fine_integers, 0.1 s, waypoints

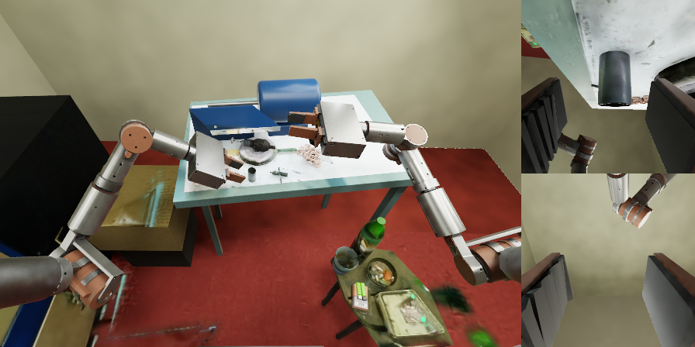R 609 -80 229, 4 99 9, -100 4 -1, 40. L 620 62 50, 12 -77 -62, 99 16 -1, 45. Base. Head 0 49. Camera 152 -2 589, 65 0 -76, 0 -100 0
60896,-7960,22931,-11148,11534,12149,4016,62033,6206,4969,15229,17980,-7417,4459,0,0,0,0,8487

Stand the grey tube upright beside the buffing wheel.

60919,-8002,22945,-11204,11563,12176,3965,61503,9460,8357,15266,17896,-7295,4270,-1,1,14,-1,8463
